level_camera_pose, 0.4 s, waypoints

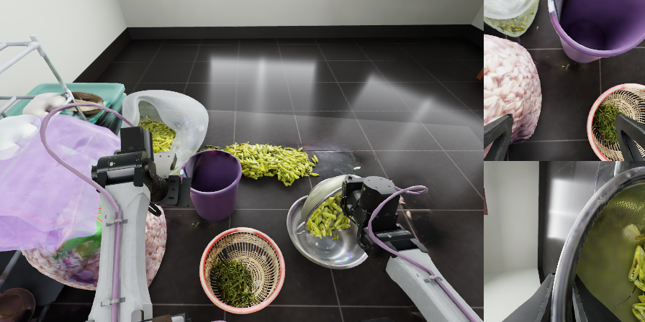R 294 542 455, 10 31 95, 10 94 -32, 13. L -193 513 387, 3 88 47, 100 -2 -3, 90. Camera 820, -1 71 70, 100 1 0
R573635364510531595510594468013 L452628347503588547600498497090

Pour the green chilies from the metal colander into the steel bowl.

R576625356506506600496600494000
